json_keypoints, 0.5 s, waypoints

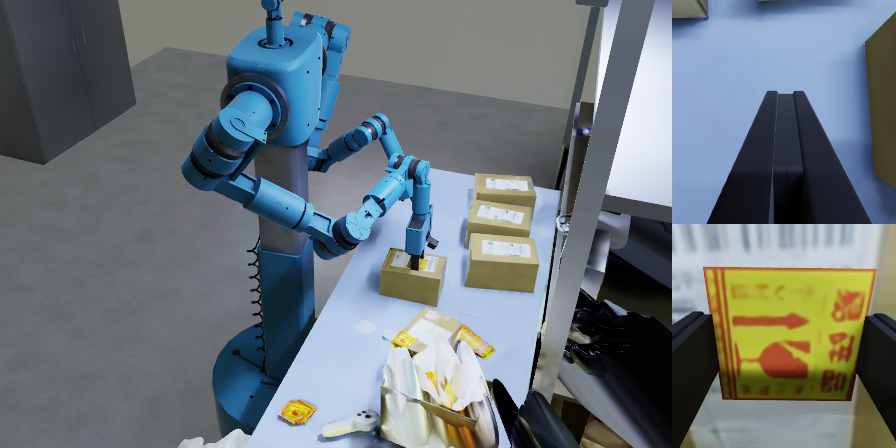R 409 -14 113, 2 -1 -100, -8 -100 1, 52. L 384 161 178, 47 -9 -88, -7 -100 6, 0. Base. Camera 590 -1613 1330, -21 80 -56, 97 26 0
{"right": {"points": [406.3, -12.6, 232.7, 411.7, 22.3, 112.5, 405.8, -49.7, 113.0]}, "left": {"points": [327.3, 171.5, 283.6, 383.2, 151.1, 178.9, 384.7, 171.0, 177.7]}, "base": [0.0, 0.0, 0.000]}

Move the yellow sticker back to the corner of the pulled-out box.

{"right": {"points": [403.8, -12.5, 248.3, 408.2, 21.1, 128.1, 402.6, -47.7, 128.5]}, "left": {"points": [327.3, 171.6, 283.6, 383.2, 151.1, 178.9, 384.7, 171.0, 177.7]}}
